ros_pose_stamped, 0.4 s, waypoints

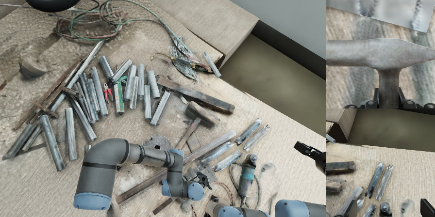R 373 -421 545, 52 1 -86, -1 -100 -1, 87. L 51 -137 40, 3 -1 -100, -46 -89 0, 27. Camera 52 37 1258, 29 14 -95, 45 -90 0
right_pose: {position: {x: 0.3732, y: -0.4206, z: 0.5450}, orientation: {x: -0.964, y: 0.005, z: -0.267, w: 0.004}}
right_gripper: {position: 0.0871}
left_pose: {position: {x: 0.0507, y: -0.1375, z: 0.0403}, orientation: {x: 0.972, y: -0.235, z: 0.014, w: 0.003}}
left_gripper: {position: 0.0274}

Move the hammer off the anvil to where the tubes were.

left_pose: {position: {x: 0.0486, y: -0.1362, z: 0.0262}, orientation: {x: 0.972, y: -0.235, z: 0.010, w: 0.003}}
left_gripper: {position: 0.0424}
